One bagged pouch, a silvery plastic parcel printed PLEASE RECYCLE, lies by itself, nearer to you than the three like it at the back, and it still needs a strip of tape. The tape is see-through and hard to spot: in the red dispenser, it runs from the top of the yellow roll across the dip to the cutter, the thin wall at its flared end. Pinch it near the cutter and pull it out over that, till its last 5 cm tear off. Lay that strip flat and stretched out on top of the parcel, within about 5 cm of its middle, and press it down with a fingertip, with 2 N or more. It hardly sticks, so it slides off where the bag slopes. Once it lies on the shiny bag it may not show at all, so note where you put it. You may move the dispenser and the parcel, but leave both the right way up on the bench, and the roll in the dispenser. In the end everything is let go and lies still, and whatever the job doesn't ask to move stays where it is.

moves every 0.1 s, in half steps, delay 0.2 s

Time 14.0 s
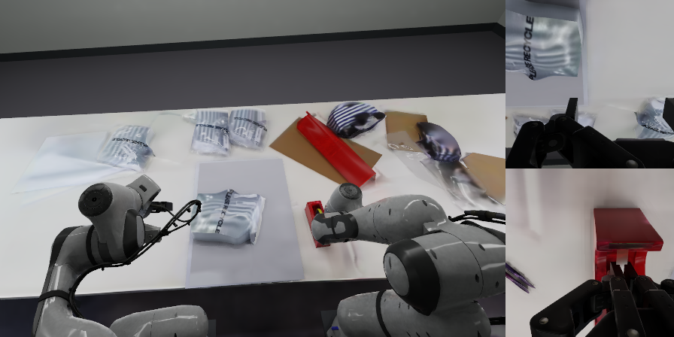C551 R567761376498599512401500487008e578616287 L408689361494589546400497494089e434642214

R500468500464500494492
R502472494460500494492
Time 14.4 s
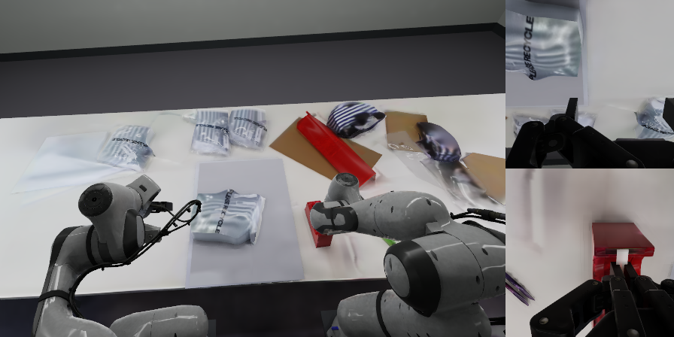C551 R566756373500600494401499487008e578616287 L408689361494589546400497494089e434642214

R507500476458500492492
R509508474464500494492
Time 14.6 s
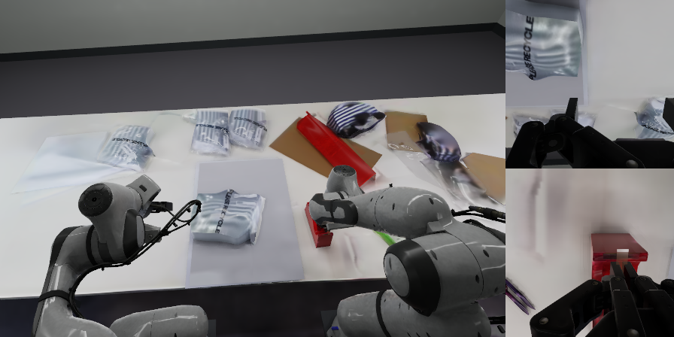C551 R567754370501599483401499487008e577616288 L408689361494589546400497494089e434642214

R509512476470500494492
R509512476482500495492
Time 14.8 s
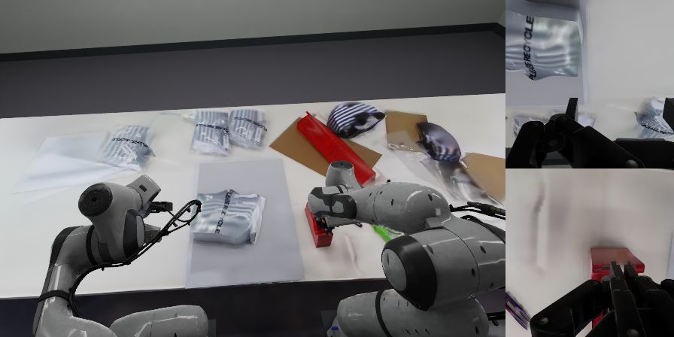C551 R567754366502596474401499487008e577616290 L408689361494589546400497494089e434642214

R511510475490500495492
R511504473
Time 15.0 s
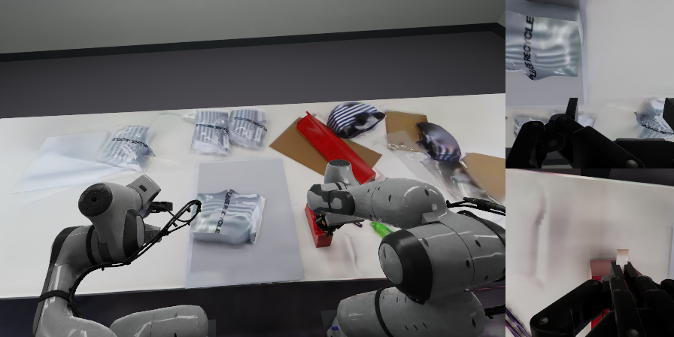C551 R567754364503595468401499487008e577616292 L408689361494589546400497494089e434642214

R512500469
R512482471512500499492
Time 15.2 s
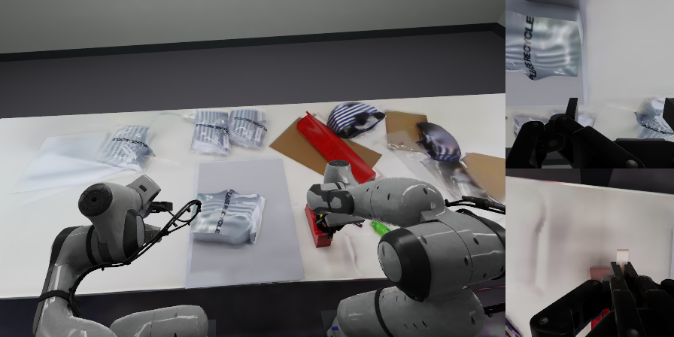C551 R567754362503594466401499487009e577616292 L408689361494589546400497494089e434642214

R511466475526500501492
R509446484540500502492
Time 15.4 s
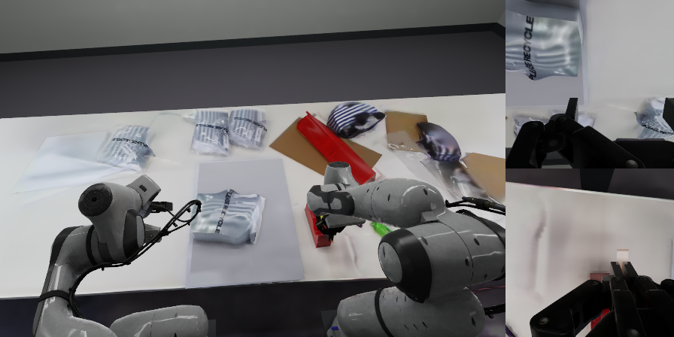C551 R568754360503594465401499487009e577616290 L408689361494589546400497494089e434642214

R508432494550500505492
R508448496540500502492
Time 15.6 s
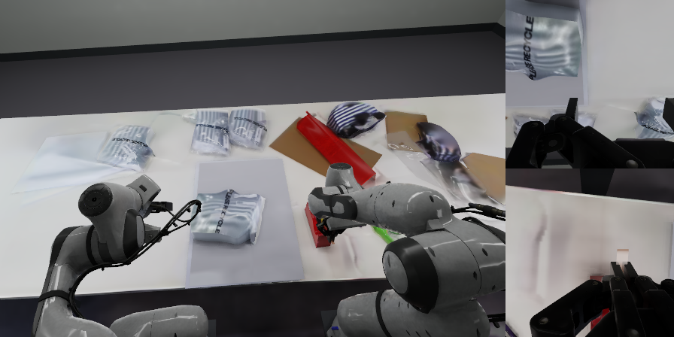C551 R568751359503596471401499487009e578616283 L408689361494589546400497494089e434642214

R506468496528500501492
R506490498516500501492
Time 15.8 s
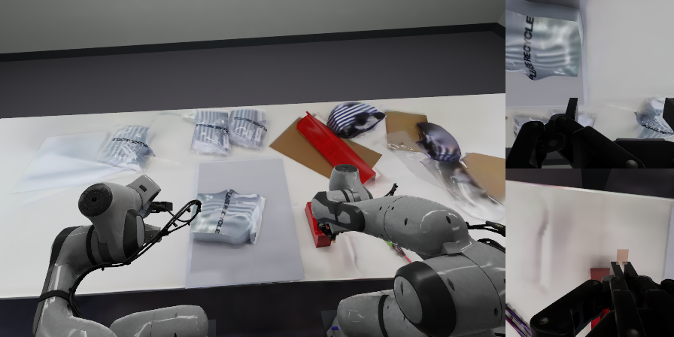C551 R568746358502598480401499487009e579616272 L408689361494589546400497494089e434642214

R506504502510500499492
R504508508508500498492
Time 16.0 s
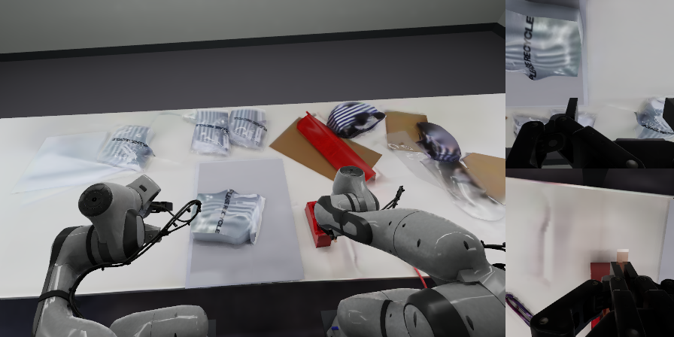C551 R568744357501599484401499487009e580618266 L408689361494589546400497494089e434642214

R503510510506500498492
R504506508
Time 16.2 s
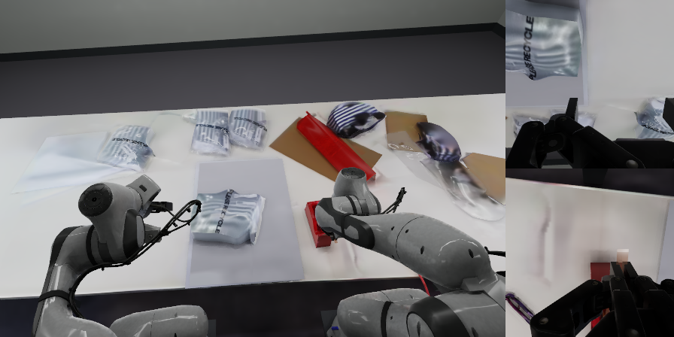C551 R568744357501599486401499487009e580618264 L408689361494589546400497494089e434642214

R504504506
R504502504
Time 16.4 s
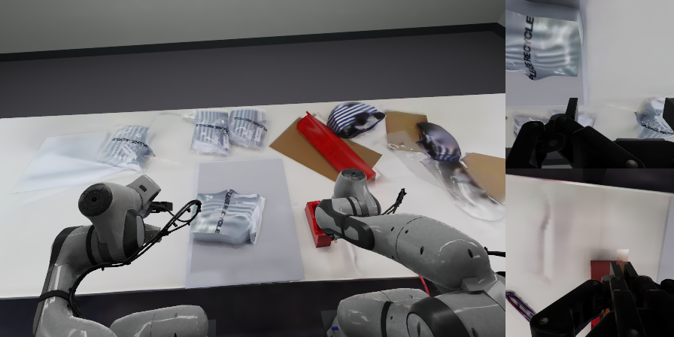C551 R568745358501599487401499487009e580618264 L408689361494589546400497494089e434642214

R504502502
R506500502
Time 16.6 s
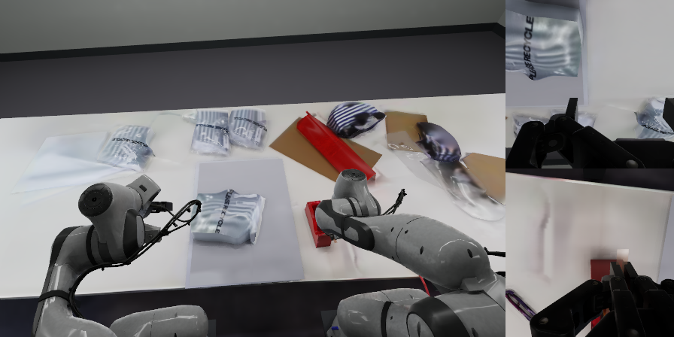C551 R568745358501599488401499487009e580618264 L408689361494589546400497494089e434642214

R506500502
R506500502
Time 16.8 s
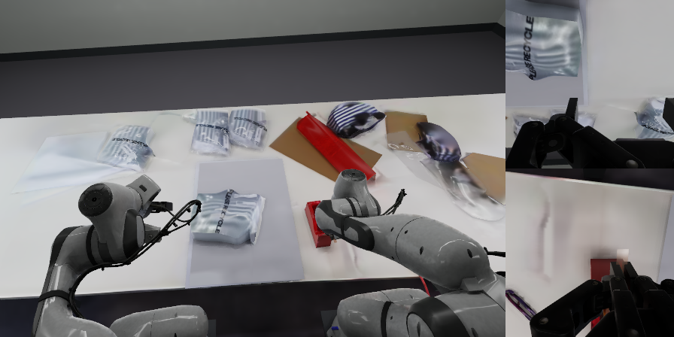C551 R568745358501599488401500487009e580618264 L408689361494589546400497494089e434642214

R506500502
R504500502
R504500502
hold
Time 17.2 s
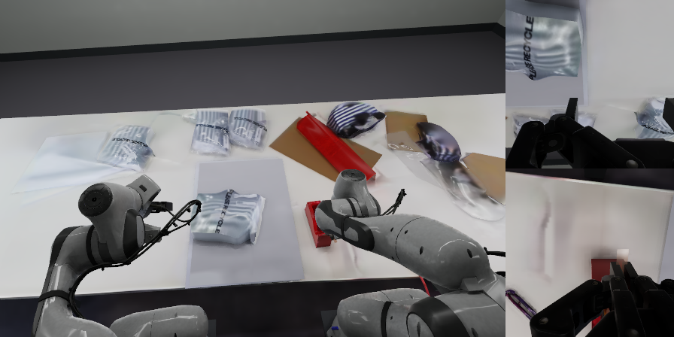C551 R568745358502599488401500487009e580618264 L408689361494589546400497494089e434642214

hold
hold
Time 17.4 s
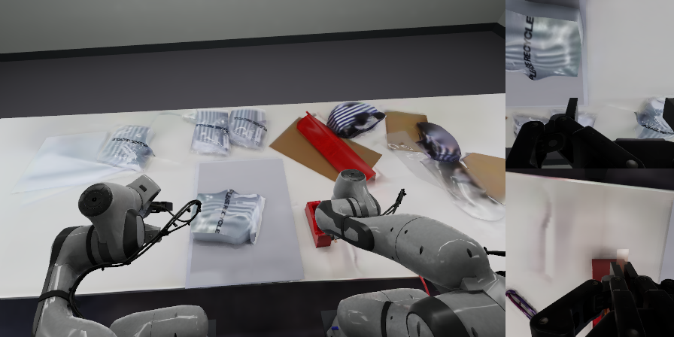C551 R569745358502599488401500487009e580618264 L408689361494589546400497494089e434642214

hold
hold
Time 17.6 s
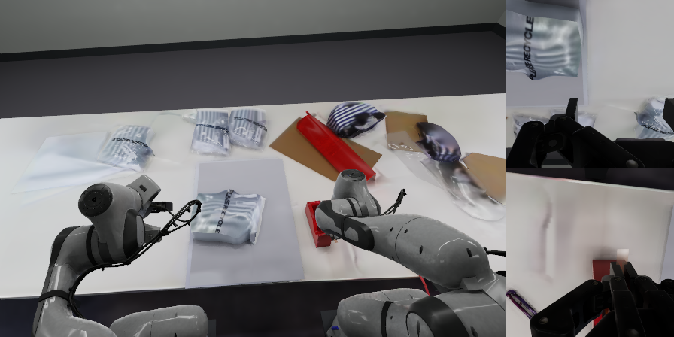C551 R569745358502599488401500487009e580618264 L408689361494589546400497494089e434642214

R473496511502490502492
R447492521502482502492
R420492528502472504492
R404490531500466504492
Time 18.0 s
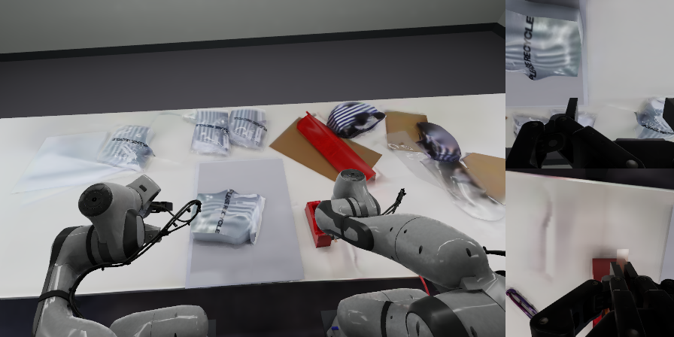C551 R567745359503599489401501485009e580618265 L408689361494589546400497494089e434642214

R396492533500464506492
R419496524498474508492
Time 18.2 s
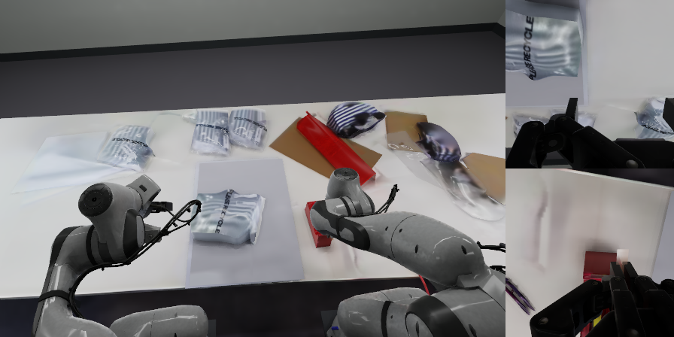C551 R562744361505599490403502477009e580617267 L408689361494589546400497494089e434642214

R419498524498474508492
R415496526497472510492
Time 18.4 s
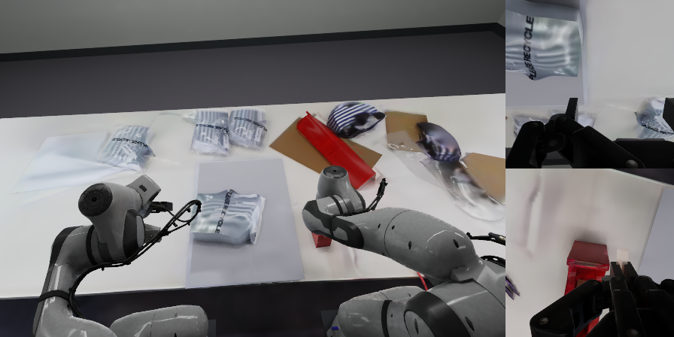C551 R555743364506599491405503470009e579617270 L408689361494589546400497494089e434642214

R400494529497468510492
R415494522495474510492
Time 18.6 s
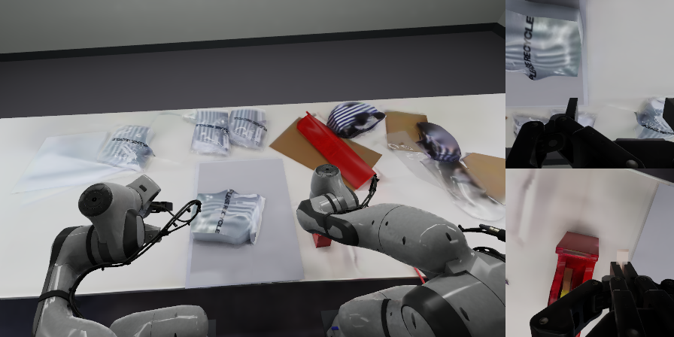C551 R552743365506599492406503465009e579616272 L408689361494589546400497494089e434642214

R411496523495472510492
R409498525495470510492
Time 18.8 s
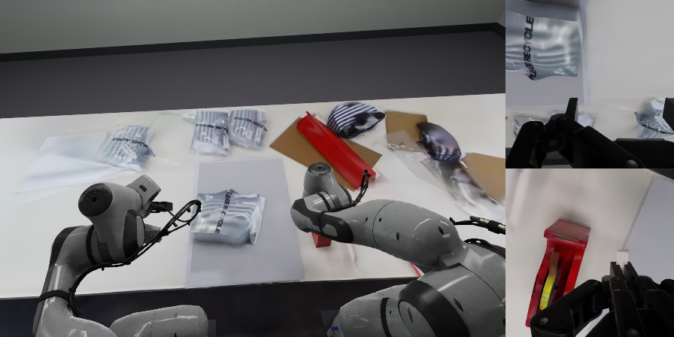C551 R545742368506600493410503457009e578616276 L408689361494589546400497494089e434642214

R398496529497468510492
R413498522495474510492
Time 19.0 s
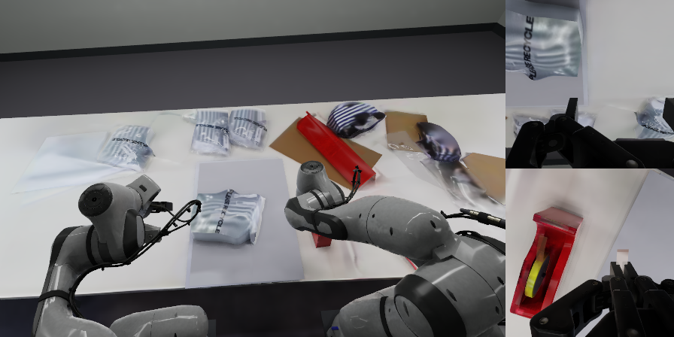C551 R540742370506600493413502451009e576616280 L408689361494589546400497494089e434642214

R411500521496472508492
R409500525496470508492
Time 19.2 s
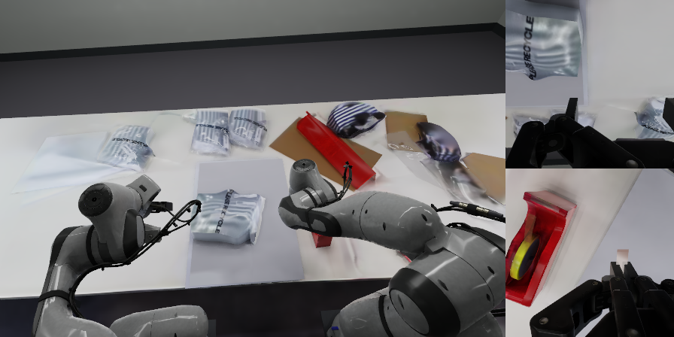C551 R533741372506600494417502445009e575616283 L408689361494589546400497494089e434642214

R400500529498468508492
R417500524498474508492
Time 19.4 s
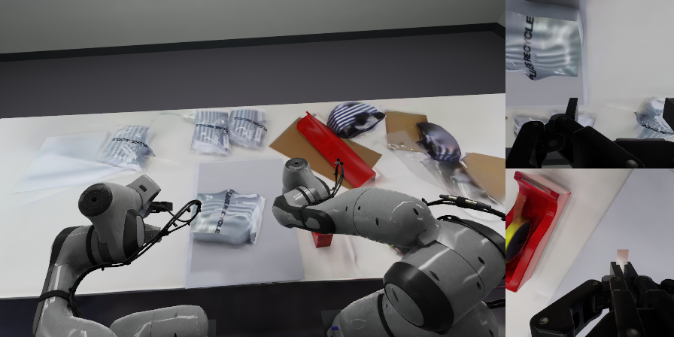C551 R528741374506600495421501439009e573616286 L408689361494589546400497494089e434642214

R417502524498472508492
R416502528498470506492
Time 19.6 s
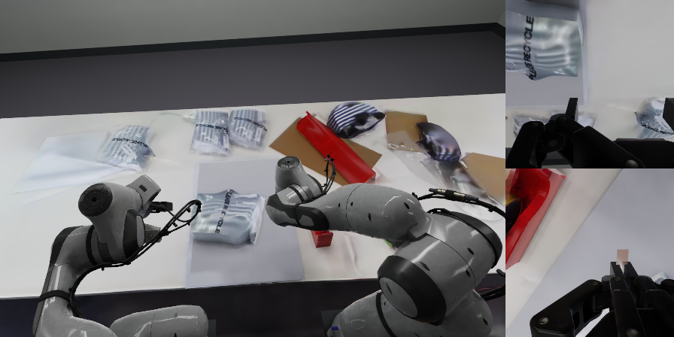C551 R521741376505600495425501434009e571616290 L408689361494589546400497494089e434642214

R406502531498466506492
R423502526498472504492
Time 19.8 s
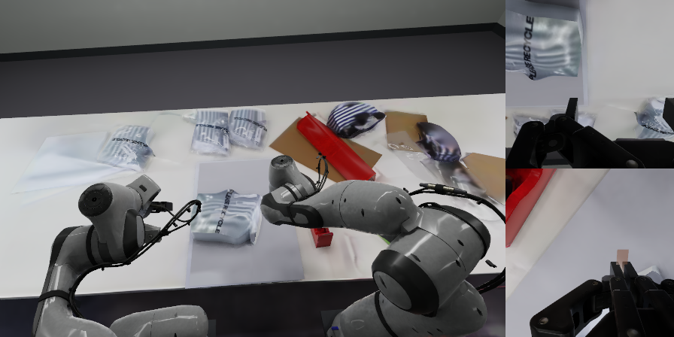C551 R516742377504600496429500429009e569617293 L408689361494589546400497494089e434642214

R420504528498470504492
R420506532500468502492
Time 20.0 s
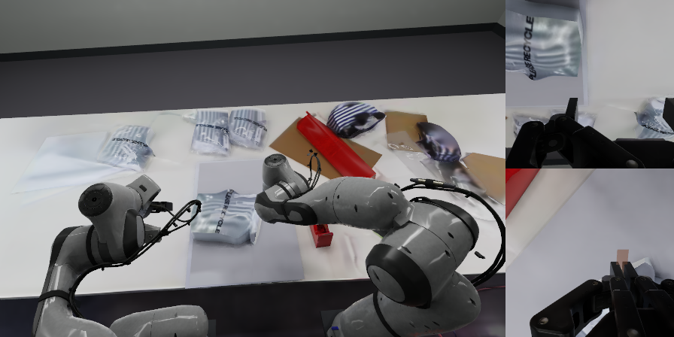C551 R509742379503600496434499424009e567618297 L408689361494589546400497494089e434642214

R410504535500464502492
R426504528500470502492
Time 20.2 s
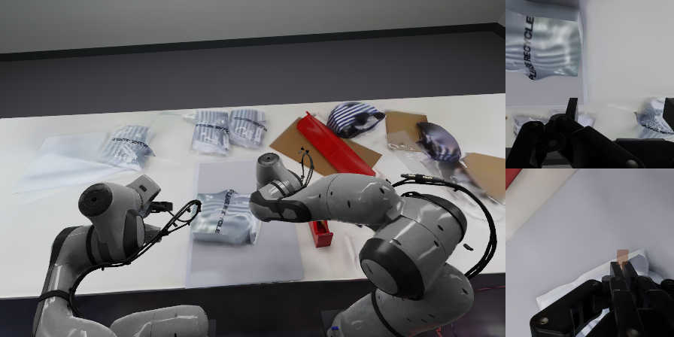C551 R504742381503600496440499420009e565619300 L408689361494589546400497494089e434642214

R422506528500470502492
R420508530500468502492
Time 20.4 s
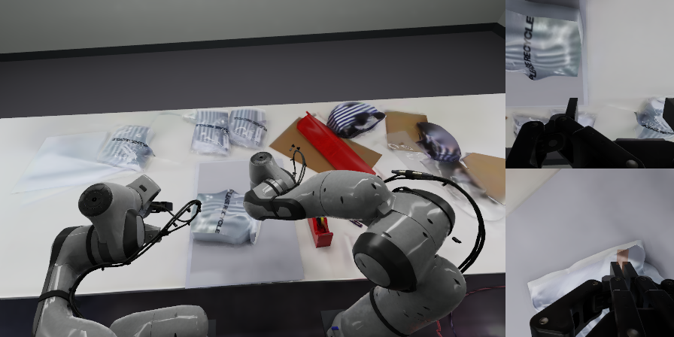C551 R497742383502600497446499416009e563620304 L408689361494589546400497494089e434642214

R410508533500464502492
R426506528500470502492
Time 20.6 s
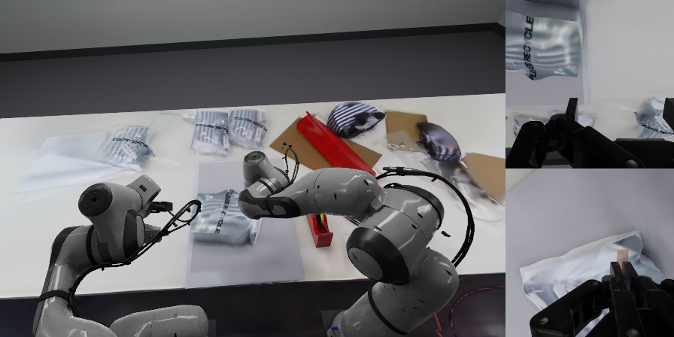C551 R493743385502600498452499413009e561621308 L408689361494589546400497494089e434642214

R424508530498470500492
R420508530498468500492
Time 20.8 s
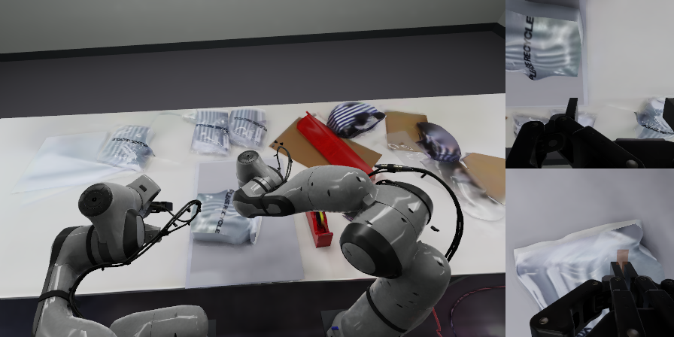C551 R486744387501600499458499409009e558623311 L408689361494589546400497494089e434642214

R414508532500466500492
R431506522498472498492
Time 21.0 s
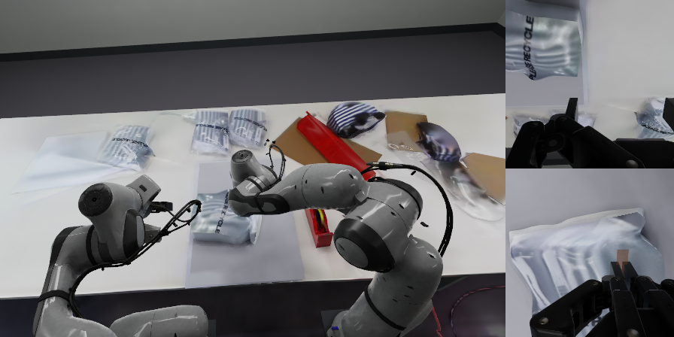C551 R481745390501600499464500407009e556625314 L408689361494589546400497494089e434642214

R439506521498474498492
R447504519498476498492
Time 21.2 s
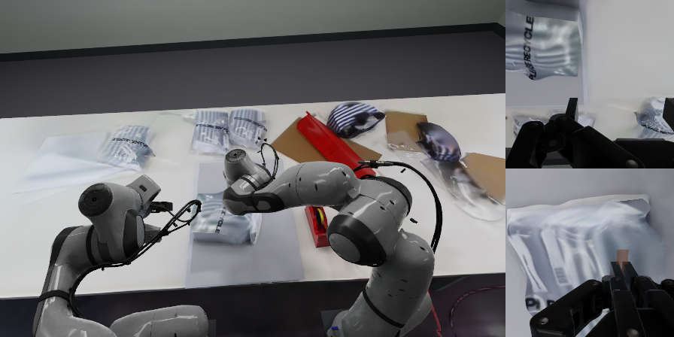C551 R475745392500600500471500404009e554628318 L408689361494589546400497494089e434642214

R451502518498476498492
R457502514498480498492
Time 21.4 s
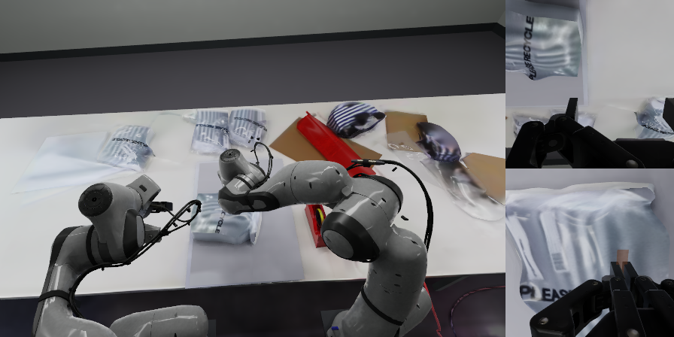C551 R471746393499600500476500403009e552630320 L408689361494589546400497494089e434642214

R465500510498482496492
R472500507498484496492
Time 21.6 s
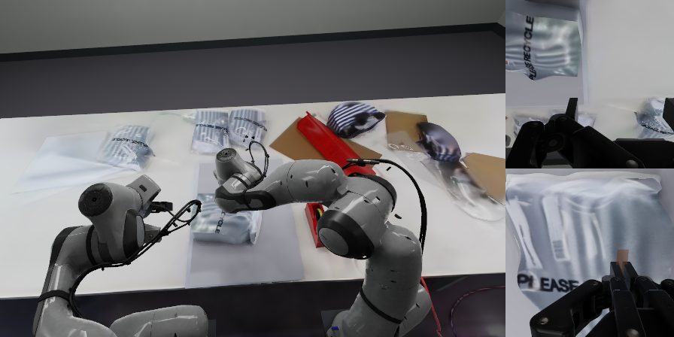C551 R467747395499600501480500402009e550631322 L408689361494589546400497494089e434642214

R476498505498486496492
R478498503498488498492
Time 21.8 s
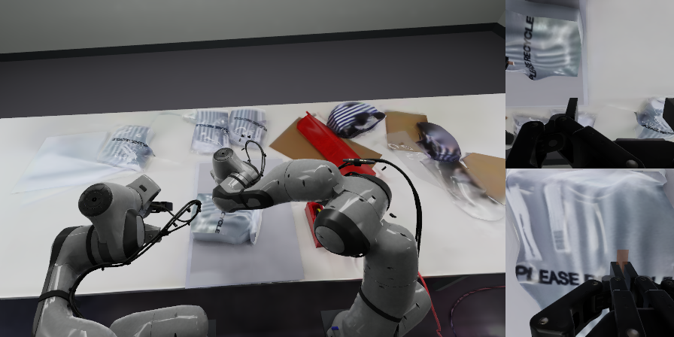C551 R465747396499600501483501402009e549633324 L408689361494589546400497494089e434642214

R480496503498488498492
R482496503498488496492
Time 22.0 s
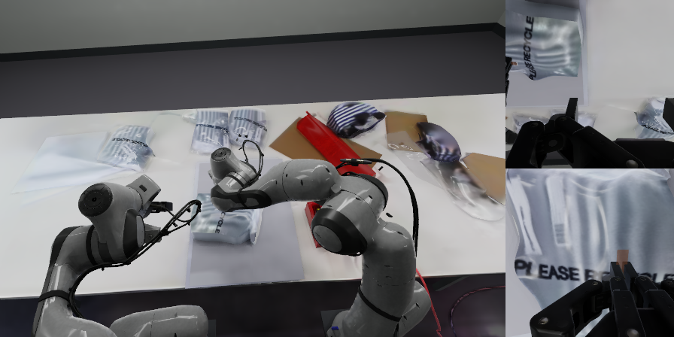C551 R463747396499600501484501401009e548634325 L408689361494589546400497494089e434642214

R482496503498486496492
R486496499498488496492
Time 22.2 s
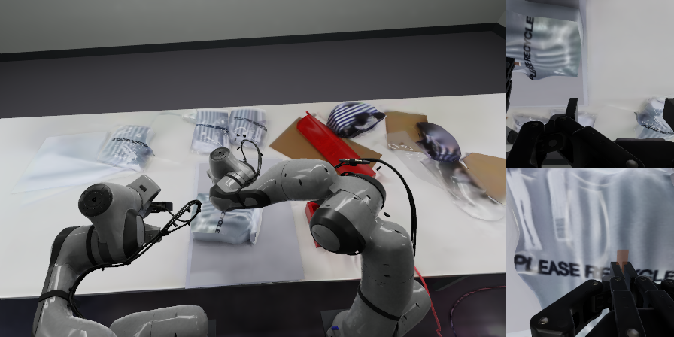C551 R462748397499600501486501401009e547635325 L408689361494589546400497494089e434642214

R490496497498490496492
R496496496498492496492
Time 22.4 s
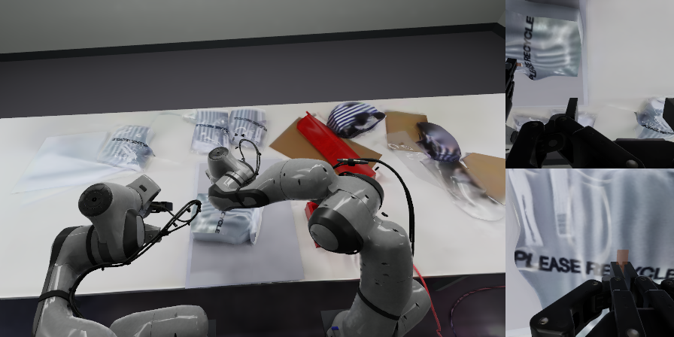C551 R461748397499600501487501401009e547635326 L408689361494589546400497494089e434642214

R498496494498494496492
R500494494498494496492
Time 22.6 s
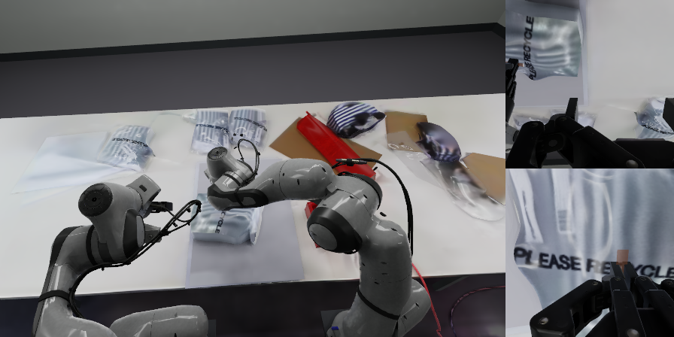C551 R461748398499600501488501401009e546636326 L408689361494589546400497494089e434642214

R500494494498494496492
R498494496498494498492
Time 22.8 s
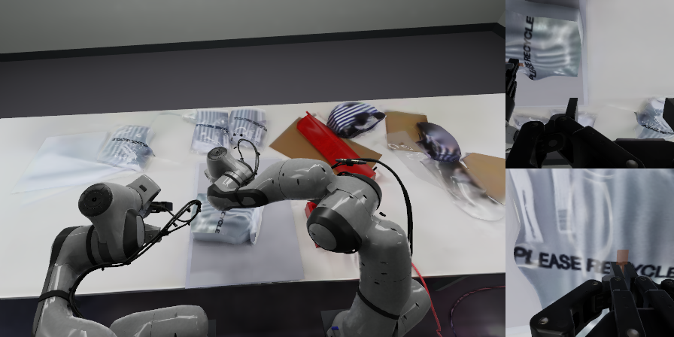C551 R461748397499600501488501401009e546636326 L408689361494589546400497494089e434642214

R500496498
hold
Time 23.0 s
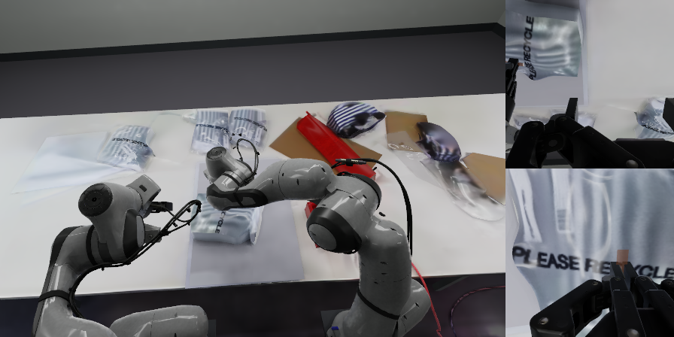C551 R460747397500600500490500401009e546636326 L408689361494589546400497494089e434642214

hold
hold
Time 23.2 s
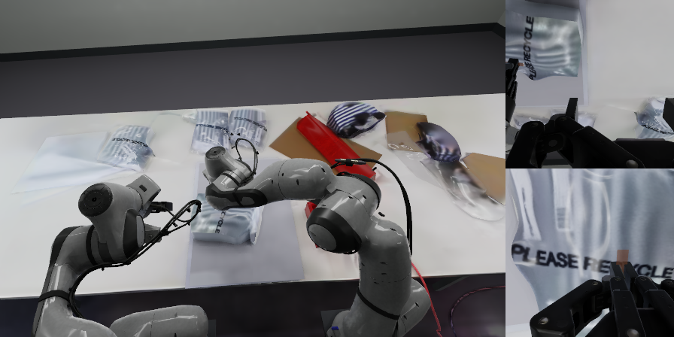C551 R460747397500600500491500400009e546636326 L408689361494589546400497494089e434642214

hold
hold
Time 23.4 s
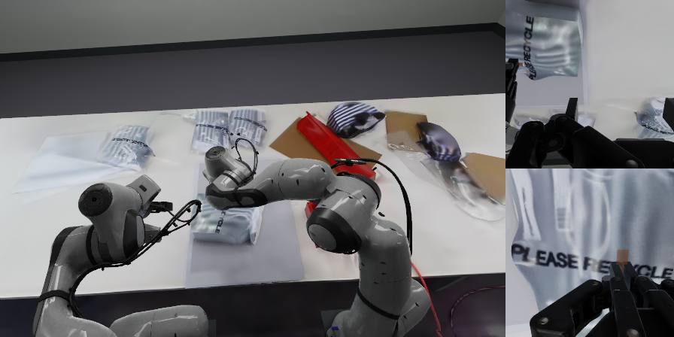C551 R460747397500600500491500400009e546636326 L408689361494589546400497494089e434642214

hold
hold
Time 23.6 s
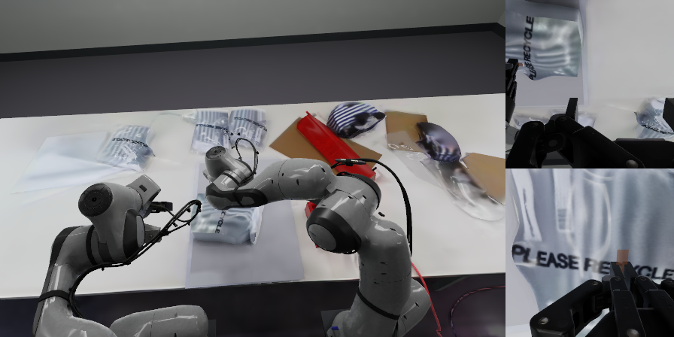C551 R461747397500600500491500400009e546636326 L408689361494589546400497494089e434642214

hold
R496506498
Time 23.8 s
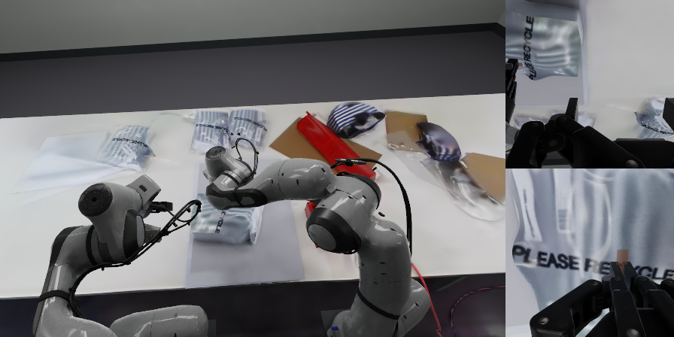C551 R461747397500600500491500400009e546636326 L408689361494589546400497494089e434642214

R496512500
R496514500
R496518502
R494520506
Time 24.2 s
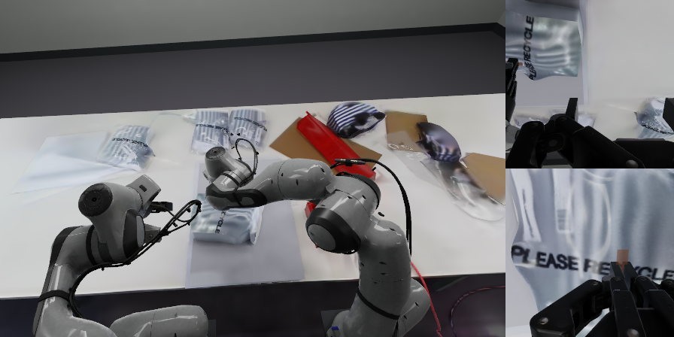C551 R461748397501600500491500400009e546636326 L408689361494589546400497494089e434642214

R492518506
R492518508
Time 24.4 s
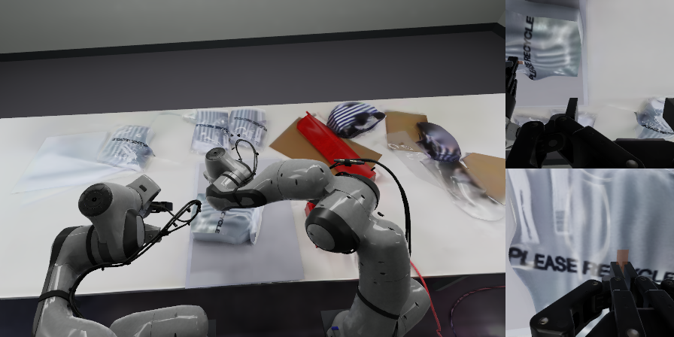C551 R461749396501600499491499400009e545637327 L408689361494589546400497494089e434642214

R490520507
R491518510
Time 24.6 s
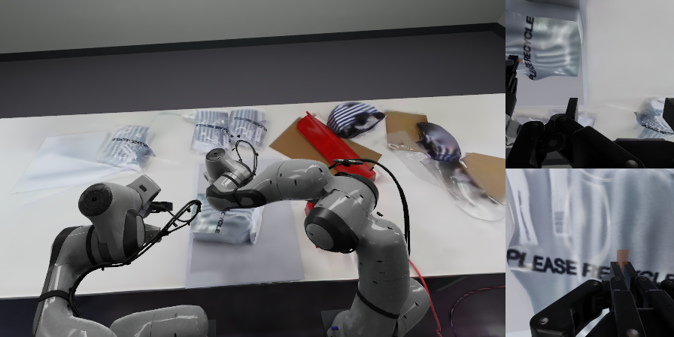C551 R461751396501600499491499400009e545637327 L408689361494589546400497494089e434642214

R491520510
R491520510
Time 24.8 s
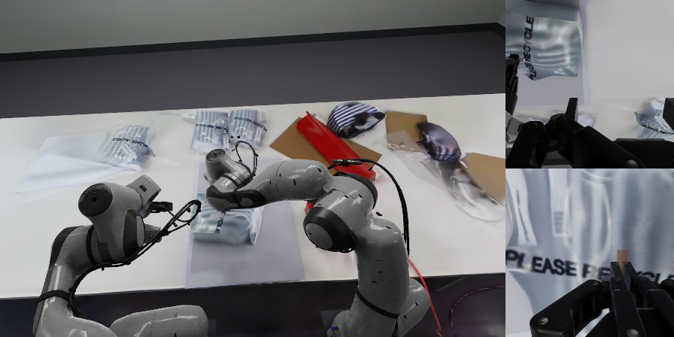C551 R461752397501600498491499400009e545638328 L408689361494589546400497494089e434642214

R492518508
R492518508
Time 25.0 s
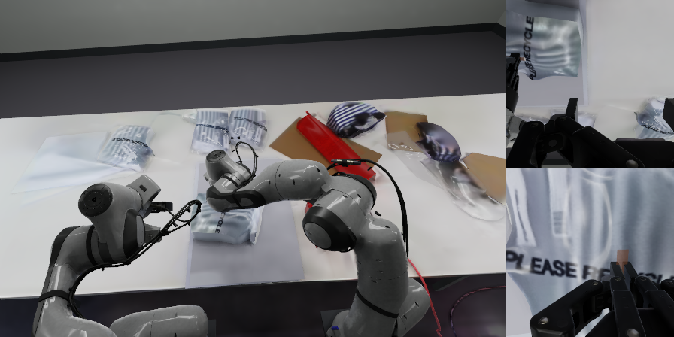C551 R461753397501600498491498400009e544638328 L408689361494589546400497494089e434642214

R494520508
R494518508
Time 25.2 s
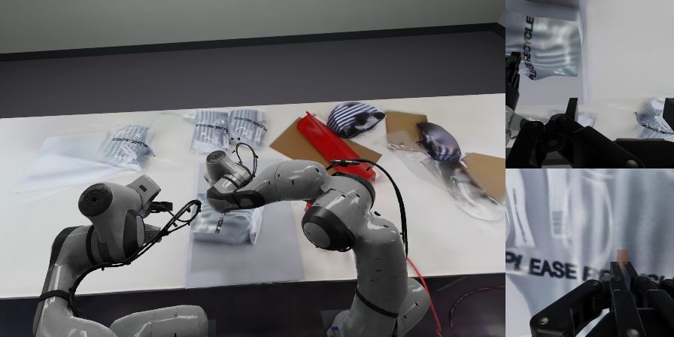C551 R461755397501600498491498400009e544639329 L408689361494589546400497494089e434642214

R494520508
R496520508
